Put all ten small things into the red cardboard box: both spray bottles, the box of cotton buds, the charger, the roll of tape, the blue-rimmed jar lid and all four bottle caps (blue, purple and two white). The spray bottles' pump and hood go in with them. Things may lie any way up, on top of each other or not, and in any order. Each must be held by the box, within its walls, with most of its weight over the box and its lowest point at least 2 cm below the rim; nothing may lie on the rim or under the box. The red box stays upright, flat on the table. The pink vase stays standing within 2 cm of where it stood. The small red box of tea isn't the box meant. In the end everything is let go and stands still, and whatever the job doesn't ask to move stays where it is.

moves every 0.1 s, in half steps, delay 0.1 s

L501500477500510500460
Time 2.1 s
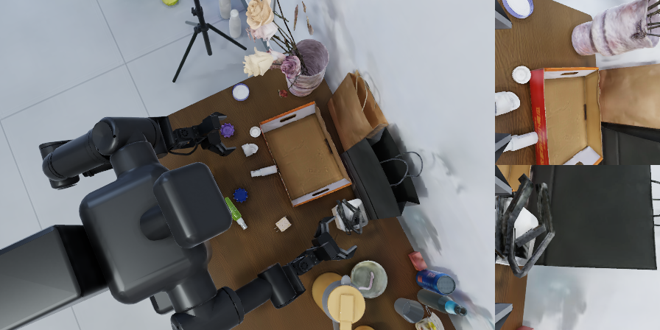C581 R577832250581526553555500416106e458796182 L482834333578559522528499404107e363771294

L499502454501518502460
L498506437501526504460e479482563
L499506429499530504469e480482573
L499506429501534504483
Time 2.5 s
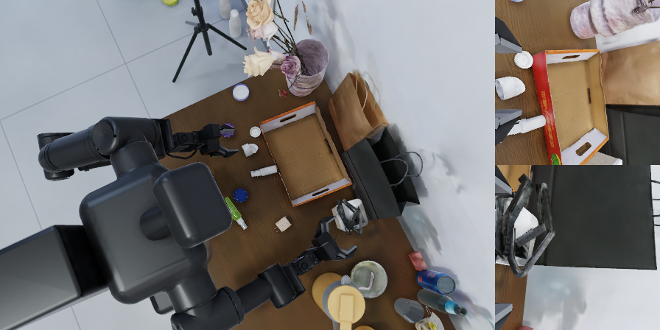C581 R577832250581526553555500416106e458796182 L482835324579560512515500401062e361769300

L499506427501534504492
L499508427501534502500
L501508429501534502500
L500512431501534504500
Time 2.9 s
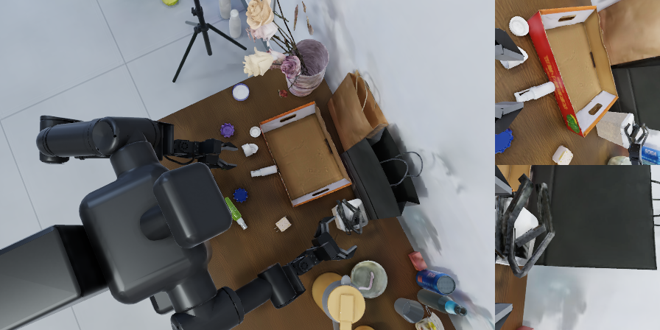C581 R577832250581526553555500416106e458796182 L482836311579562496494501400050e360767310

L502512432501534504500
L502512432501536502500
L502512432501536502500
L501514434503536505500
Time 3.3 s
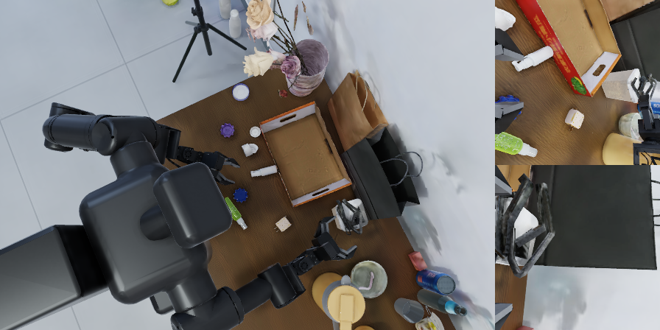C581 R577832250581526553555500416106e458796182 L482839295572564475466501406050e364770320

L501514434503536503500
L503516434501534502500
L501522435501534502500
L504524439501534502500
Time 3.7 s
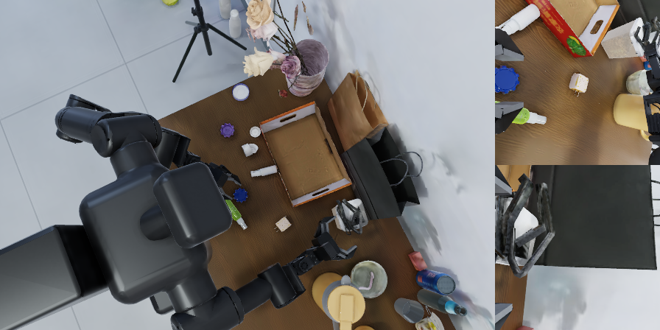C581 R577832250581526553555500416106e458796182 L481842281562567458444501417050e370776327

L503528440501532502500
L506516466502518501500
L504518472502516501500
L502522467501518502500
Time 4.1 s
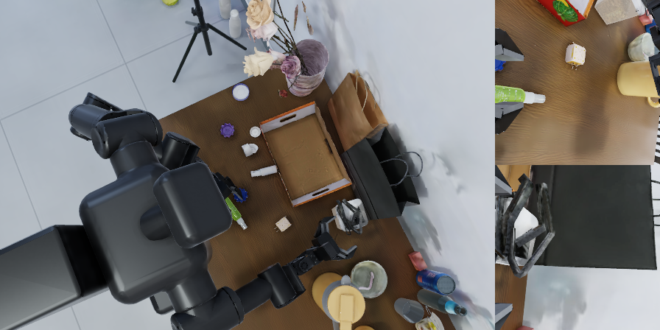C581 R577832250581526553555500416106e458796182 L481847271552568448429500429050e378781330

L504522468499518502500
L506512481500510500500
L504514487502508499500
L500516485500508500500
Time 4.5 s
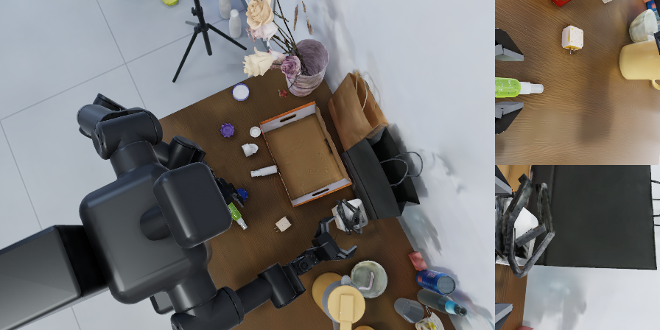C581 R577832250581526553555500416106e458796182 L481851266546569444422500437050e383784330

L500516485500506500500
L501512490500504500500
L502510488500506500500
L501510490
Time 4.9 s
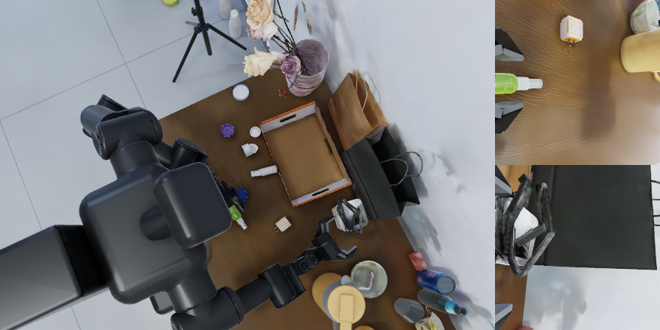C581 R577832250581526553555500416106e458796182 L481854263543569442420500440050e385786330

L501508490500504500500
L500508492499504502500
L502506494
L503504497
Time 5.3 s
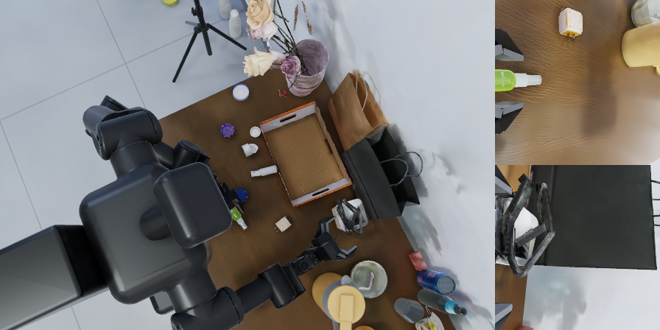C581 R577832250581526553555500416106e458796182 L481855261541569441418499442050e386787329

hold
hold
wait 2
L498504499500502500507
L496510499500500500507
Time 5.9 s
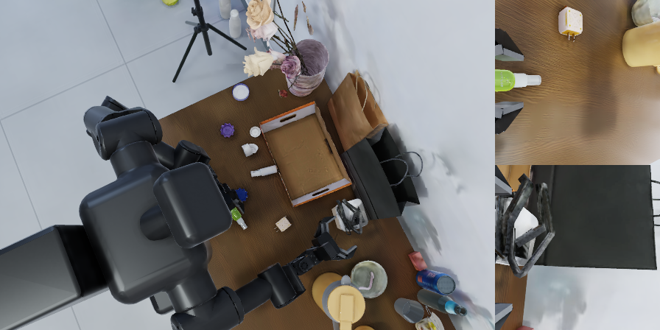C581 R577832250581526553555500416106e458796182 L481856261541569441418499443050e387787329

L496512499500500500505
L496512499
L496512499
L498512499500498500500
